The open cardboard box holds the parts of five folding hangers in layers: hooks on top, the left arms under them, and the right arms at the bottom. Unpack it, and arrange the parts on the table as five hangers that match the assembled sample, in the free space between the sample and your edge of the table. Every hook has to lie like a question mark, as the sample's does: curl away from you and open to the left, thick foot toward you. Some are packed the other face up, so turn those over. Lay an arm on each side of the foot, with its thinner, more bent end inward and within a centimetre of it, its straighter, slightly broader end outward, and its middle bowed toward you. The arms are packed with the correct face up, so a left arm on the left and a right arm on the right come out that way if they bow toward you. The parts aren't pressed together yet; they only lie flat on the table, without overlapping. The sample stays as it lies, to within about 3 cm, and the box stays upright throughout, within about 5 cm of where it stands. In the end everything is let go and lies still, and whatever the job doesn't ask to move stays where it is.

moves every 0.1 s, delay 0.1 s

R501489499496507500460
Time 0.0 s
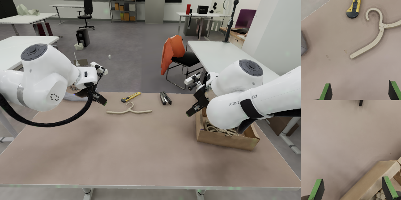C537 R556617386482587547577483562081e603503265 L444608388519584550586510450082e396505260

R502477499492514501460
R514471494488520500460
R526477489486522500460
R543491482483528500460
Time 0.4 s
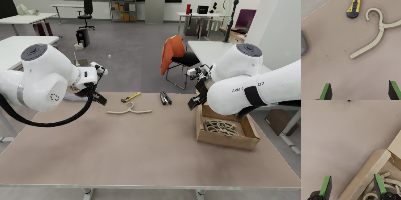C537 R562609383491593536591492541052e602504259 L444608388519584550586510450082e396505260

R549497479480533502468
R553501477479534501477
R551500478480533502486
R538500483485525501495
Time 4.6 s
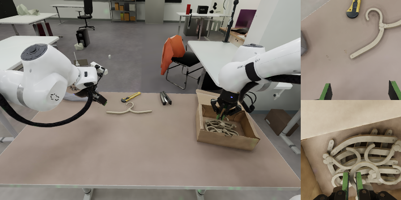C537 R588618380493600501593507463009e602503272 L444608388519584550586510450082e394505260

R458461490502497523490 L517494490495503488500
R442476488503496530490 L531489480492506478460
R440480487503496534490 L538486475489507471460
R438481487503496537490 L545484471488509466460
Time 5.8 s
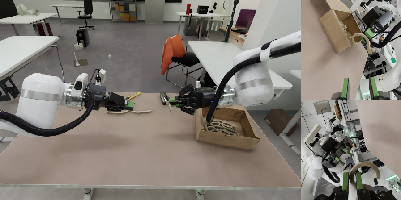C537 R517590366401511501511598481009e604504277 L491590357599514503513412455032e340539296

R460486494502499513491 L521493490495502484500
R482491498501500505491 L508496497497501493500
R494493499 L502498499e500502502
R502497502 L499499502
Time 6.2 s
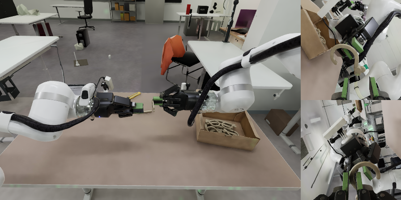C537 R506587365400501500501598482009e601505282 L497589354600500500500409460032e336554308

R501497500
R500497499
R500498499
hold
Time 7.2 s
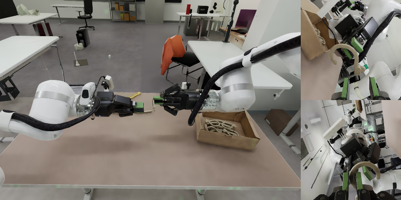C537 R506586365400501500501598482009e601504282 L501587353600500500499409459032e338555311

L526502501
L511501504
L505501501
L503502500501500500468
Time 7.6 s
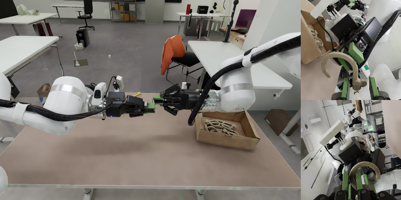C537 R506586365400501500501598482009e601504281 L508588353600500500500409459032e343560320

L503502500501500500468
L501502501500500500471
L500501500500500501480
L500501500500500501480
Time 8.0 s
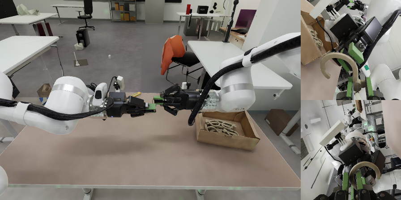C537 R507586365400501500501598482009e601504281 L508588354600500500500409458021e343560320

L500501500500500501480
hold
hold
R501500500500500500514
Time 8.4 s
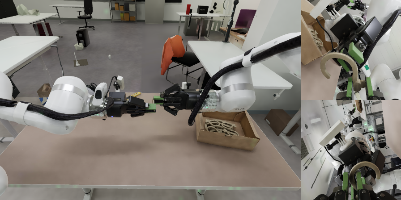C537 R507586365400501500501598482009e601504281 L508588354600500500500409458021e344560320

R501500500500500500509
R502500500500500501509
R503500500
R518502501501500500500
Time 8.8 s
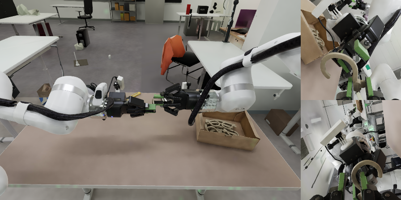C537 R507586364400500500500598482018e601504281 L508588354600501500501409458021e344560320

R532503502502499499500
R554507503509491492500 L486504498500500501490
R563513504516484486500 L472508497501500503490
R564516509520478481500 L455521491502502517490
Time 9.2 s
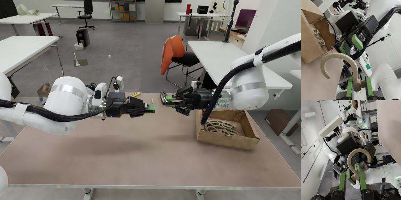C537 R526589365401512489512599496018e604504282 L504590354600503500503409458021e345551312

R558518508522476480500 L451531486504504530490
R552520507523475478500 L457536482504507541490e552383404
R550516507523476478500 L462532483503506542490
R549514506523476479500 L464525489503505539490
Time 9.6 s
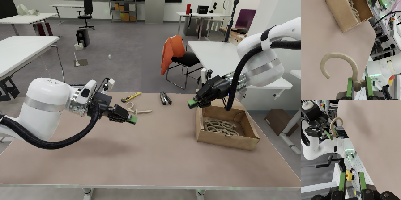C537 R548596368418547467535586537018e605505285 L487604349586551495542424450021e355521284

R547515506523476479500 L464526488504505539490
R547515507524476479500 L464527489504505540490
R547515506524476478500 L465526490505504541490
R549515506524477478500 L462528490505504540490
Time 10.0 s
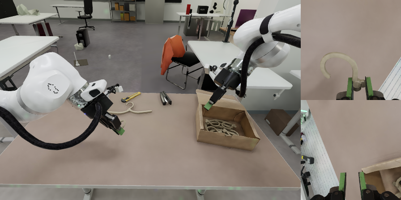C537 R568602371451580466536554576018e606504281 L472616344544590495571461441021e375508265

R550516506524477479500 L459530490506505539490
R556519507524477480500 L463528492504504529490
R560520508524477479500 L471523493503502520490
R553532507520481483500 L484511497502501508490
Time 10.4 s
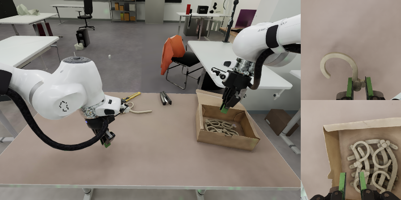C537 R591609374487598487516515598018e608503272 L457628340502600499576498436021e386505261

R542542505516485487500 L495503499
R523545504508493493500 L502497501
R510539503503499497500
R500519503
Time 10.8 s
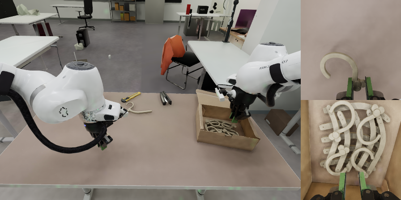C537 R602625375500600500504500600018e609503268 L456629339500600500576501435021e387505261

R499506503
R499497501
hold
hold
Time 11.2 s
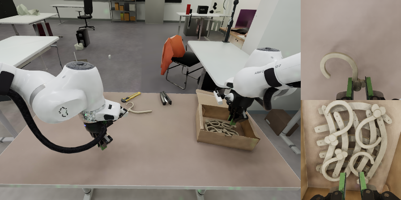C537 R602626375500600500504500600018e608503272 L456629339500600500576500435021e388505262

hold
R500512500500498500500 L501515501
R500524500500497500500 L501530501
R500527501 L501535501
R500519501 L501526502
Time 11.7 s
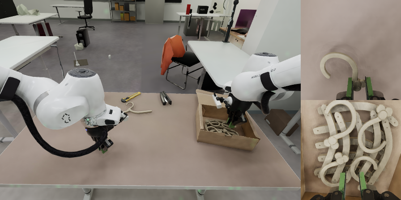C537 R602634375501600500502500600018e607504275 L456638339500600500576500435021e391505265

R500508501 L501512502
R500507500 L501509501
R500505501500500501482 L501505500500501500514
R499502501500500501482 L501502500500501500509
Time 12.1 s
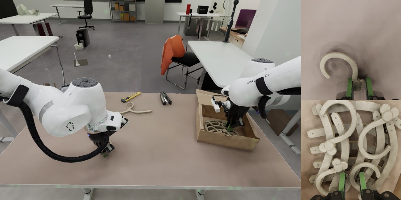C537 R602637375500600500502500600016e607504278 L456642340500600500576500435021e395504269

R500500501500500500484 L501500500500500500509
R500500500500499500490
R501500500500500500490
R501500500500500500490
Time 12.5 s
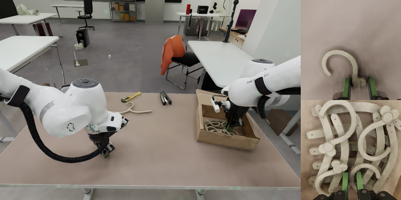C537 R602637375500600500502500600009e607504278 L456642340500600500576500435029e395504269

hold
hold
R500486500
R500472500
R497450499498502503490
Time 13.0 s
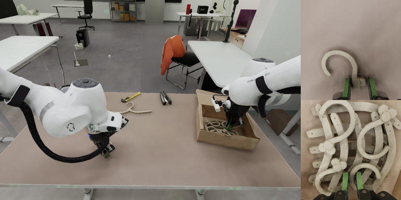C537 R602632376499600500502500600009e607504275 L456642340500600500576500435029e395504269

R494441497496504506490
R477447496492507512490 L500486501
R462459494490509517490 L500471501
R444475493487511522490 L508451506502502492500
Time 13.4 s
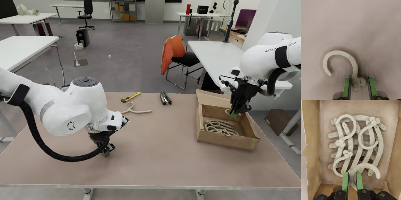C537 R593611374483598492511510599009e610503268 L457637340500600501576500435029e391505266

R439481493486514525490 L516443510504505484500
R437485493484515528490 L523453514506508472500
R439485494484516529490 L525466515507509466500
R440483494483516530490 L526476515509509462500
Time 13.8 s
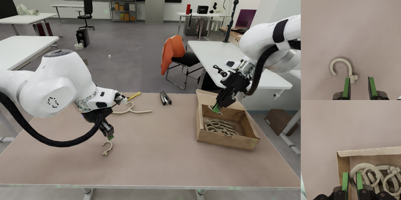C537 R567603371444580479522538590009e609503273 L466616347535593508566482427029e373509261

R441483494484516529490 L525476514510510463500
R440484494484516529490 L526474514510510463500
R440485494484517529490 L524476514509510463500
R439484494484516528490 L526476514509510462500
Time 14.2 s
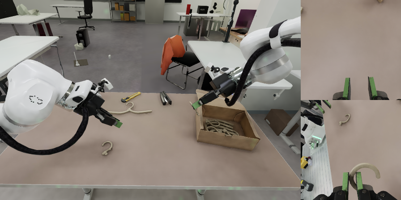C537 R542596368412544481519568571009e607504278 L476606353577563511541464416029e350526276

R438484494485516527490 L528474514510510462500
R437483494487514523490 L534477513510510463500
R438485494489512520490 L538481512509509465500
R449487495493509514490 L535490508507506475500
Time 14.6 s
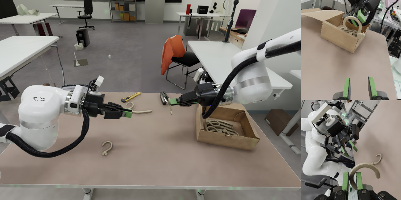C537 R517589365401509495504584554009e604504281 L489597357599514503508463408029e331564302

R459491497495506510490 L530495506505503483500
R482496500498503504490 L513497502503501494500
R495499502 L501496501e501502502
R503500502 L495498501e497493496
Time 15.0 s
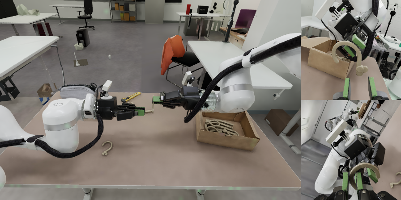C537 R506586365400500500500587550009e601504282 L498596359600500500500465406029e332587314

L497497499
L500497500
L500498500
hold
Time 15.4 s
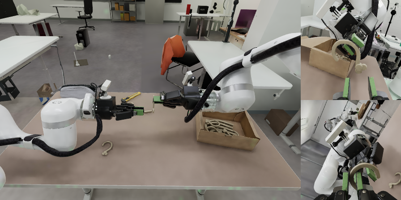C537 R506586365400500500500586550009e601504282 L497596358600500500500466406029e332585313

hold
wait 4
L512499499503500500500
L525499498507500500500
L530500499505500500500
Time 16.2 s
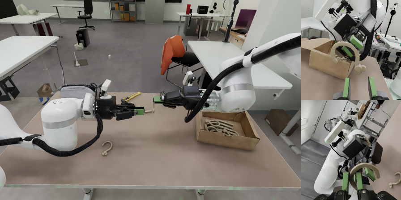C537 R507586365400500500500586550009e601504282 L500595358600499500499471404029e334587316

L526502501
L512501502
L505501501
L502501501500500501471
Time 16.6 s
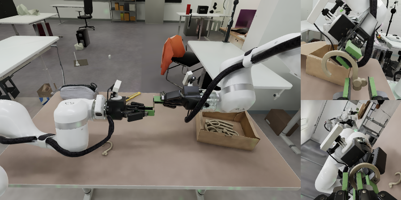C537 R507586365400500500500586550009e601504282 L508595358600499500500472404029e340589323

L502501501500500501471
L502500500500500501473
L501500501500500500480
L501501501500500500480
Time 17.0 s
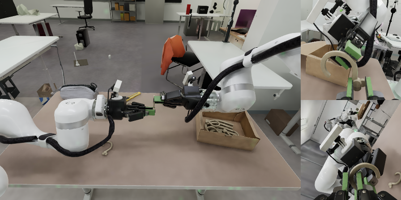C537 R507586365400500500500586550009e602504282 L508595358600500500500472404021e341589323

L501501500500500500480
R500500499500500500514
R500500500500500500508
R501500500500500500508
R503500501
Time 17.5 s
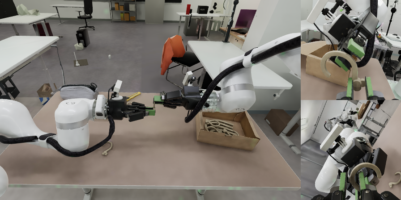C537 R507586364400500500500587550017e602504281 L508596358600500500500472404021e341589324

R519501502500500499500
R534502502500500498500
R555509504499501487500 L484503501499499502490
R563517505498502475500 L469506501498498504490
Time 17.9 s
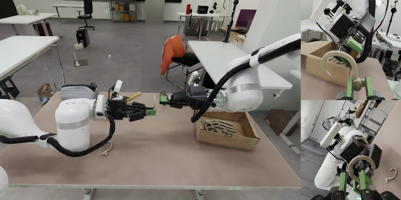C537 R519589365400507500506587549017e605504276 L508596358600500500500471404021e339583320

R564519507498503464500 L454518502494495519490
R561519506498503461500 L451526502490492531490
R556523506497503459500 L459528503488490541490
R554521507497503459500 L465524503488490540490e566347432
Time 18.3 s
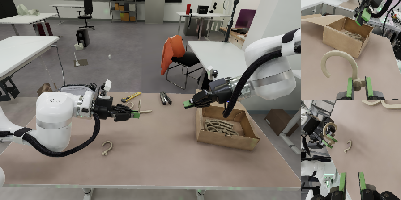C537 R544597368418558503553572545017e611504262 L490605361593535509522466409021e340553304

R555520507497503459500 L464525505487488540490e592371419
R555519507497503459500 L460528504485487543490e611394413
R560521507497503460500 L460532501484487547490e616424424
R564522509497503460500 L459535501483486548490e603455449
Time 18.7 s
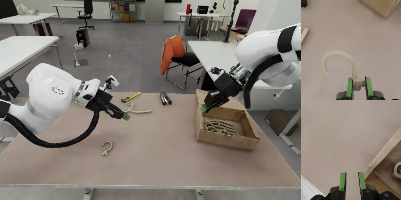C537 R567606370464593502586532541017e607504259 L478612364565575514550472418021e367514282

R555534508497503467500 L452537502483485548490e583477477
R544542507498502474500 L448538504483485549490e570489501
R523545505500501488500 L454531506488488539490e551496515
R510539504501501497500 L467520508493493525490
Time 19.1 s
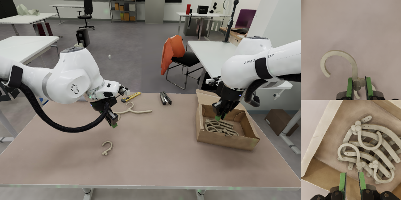C537 R585622372501600499593499538017e602503265 L459626366507600502575496434021e393505274

R501519502 L485510501497497508490
R500506501 L492504499499499503490
R500497501 L503499499
L502501498
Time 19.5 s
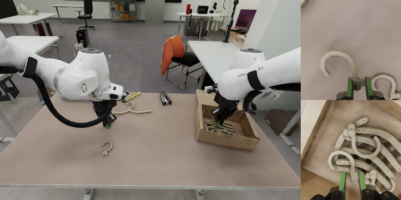C537 R586626372500600500593500537017e602503269 L455628366500600500577500436021e399505278

L501501498
hold
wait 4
R500512501500501500500 L500515500500502500490
R500523502500502500500 L500529500500503500490
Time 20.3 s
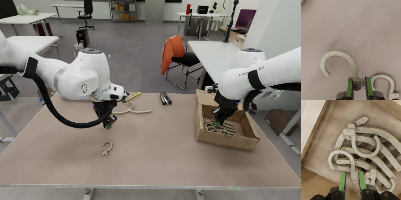C537 R586627372500600500593500537017e602503271 L455630365500600500576500435021e401505279

R500527503 L500533502
R500520503 L501525502
R500509502 L500511502
R501506501 L500508500
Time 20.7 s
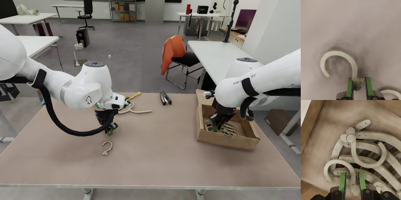C537 R585635373499600500593501536017e601504276 L455641366500600500575500434021e405506283

R500504501500500499482 L500504501500500499514
R500503501500500499482 L500502501500500499509
R500501502500500499485 L500500501500501500509
R500501502500500499491
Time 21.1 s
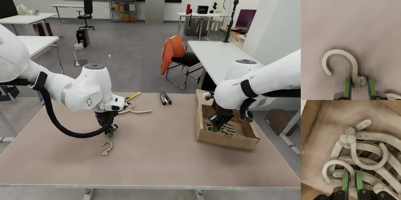C537 R585636372500600499593500536009e601504277 L455642366500600500575500434030e406507284

R500501502500500500491
R500501501500500500491
hold
R500487500 L498486501
R500473500 L498472500
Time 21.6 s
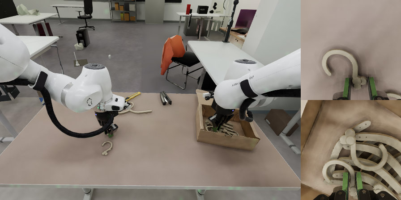C537 R585636373500600500593500536009e601504274 L455641366500600500574500433029e404506282

R498451500500503500491 L481458498
R495442499500506500491 L464457495500499500500
R480452501500510500491 L446467494500497500500
R466467503499513500491 L441474492500496500500
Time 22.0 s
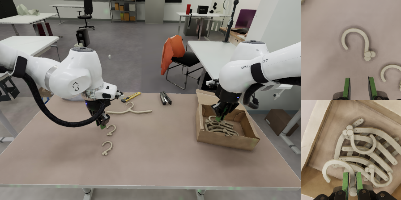C537 R583615374500600501596500527009e601503267 L442624365500600500576500435029e392505272

R448488506499517500491 L438480492500496500500
R441496509499522500491 L439478493500496500500
R436501510500525500491 L440477493500495500500
R437501511500526500491 L440478493500495500500
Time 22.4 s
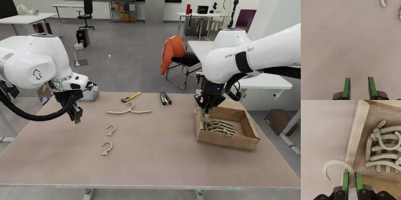C537 R559612377500600500600500497009e598504272 L417615363500600500581500441029e379507258

R439505511500527500491 L440478493500495500500
R440512510500528499491 L439478493500495500500
R441519511500526499491 L440477494500496500500
R442522511500525499491 L441478494500496500500e501506479
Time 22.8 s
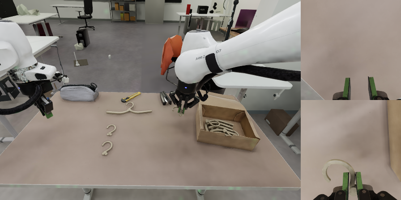C537 R534617381500600499591500458009e593507287 L391606361500600500585500448029e374511246

R444524511500522499491 L451482494e503504484
R444524511501519499491 L460485495
R454519509501513500491 L482493498
R464515508501508500491 L495498500
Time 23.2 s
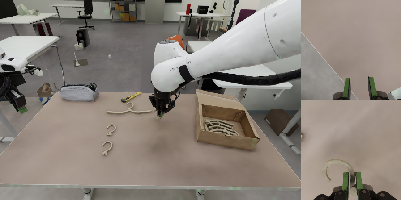C537 R512627384500600499576500435009e587513302 L374600360500600500587500450029e374512241

R484506505500504499491 L503501500
R495501502 L502500500
R502498500
R502498501
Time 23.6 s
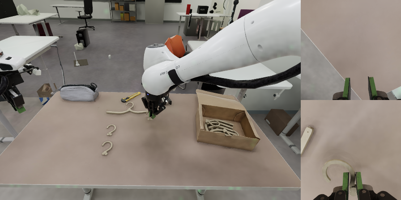C537 R507629386500600499574499432009e583516307 L375600360500600500586500450029e374512241

hold
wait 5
R499514500501499500491
R499529499501498500491
R498534500
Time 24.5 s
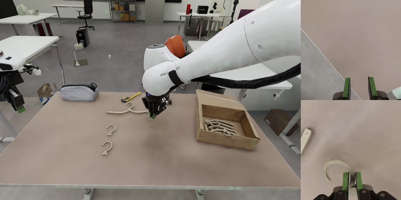C537 R508634385501600500575499434009e583517308 L375600360500600500586500450029e374512241

R498526502
R499512503
R498508501
R499505501500500501514
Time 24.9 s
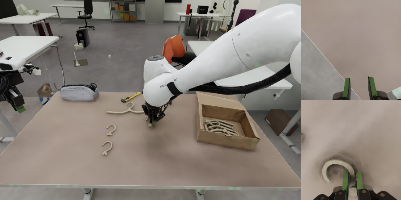C537 R508641386501600500575499434009e582519311 L375600360500600500586500450029e374512241

R499502501500500501508
R499501500500500501508
hold
hold
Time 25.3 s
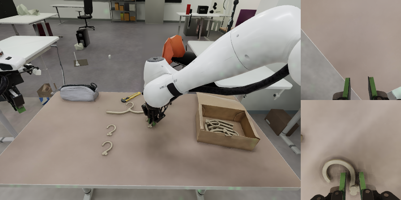C537 R508642386500600500575500434017e582520311 L375600360500600500586500450029e374512241

hold
hold
R502486500
R505473500
R527462498
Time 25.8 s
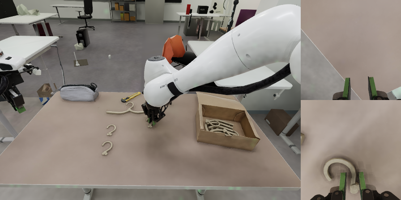C537 R508637386499600501575501434017e584517308 L375600360500600500586500450029e374512241

R544463496499501499500
R559469495
R559471495500502500500
R559473494500503500500
